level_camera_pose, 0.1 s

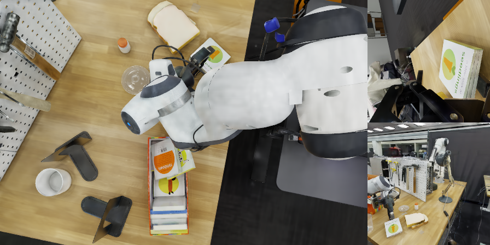R 64 1007 325, 58 52 63, -34 86 -38, 79. Camera 1063, 0 99 13, 100 0 0
R516752331558552563466586462079

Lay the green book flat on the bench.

R513751327556553564465585460087
